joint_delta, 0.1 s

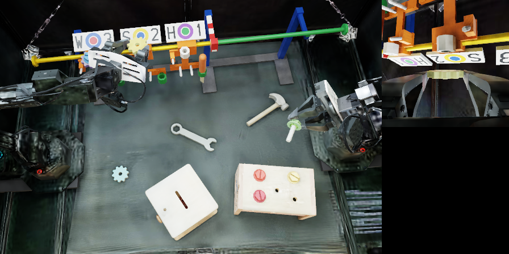R joints 5 -64 51 -1 49 -60, -16 -244 270, -6 79 -60, -43 -57 -70, 25. L joints 6 -20 27 60 60 98, 203 144 318, 80 -36 -49, 40 92 -2, 50. Camera -309 23 1003, 37 -1 -93, -6 -100 -2

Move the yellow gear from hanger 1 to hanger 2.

R505515507507498501475 L498506518500497491460
